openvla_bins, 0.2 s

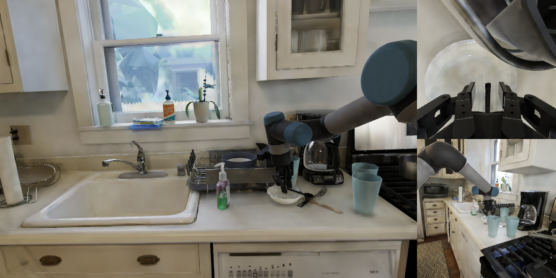R 311 188 1022, 25 93 28, 65 -38 66, 34. Camera 464, -4 -98 -21

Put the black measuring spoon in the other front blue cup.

128 128 128 128 129 128 1
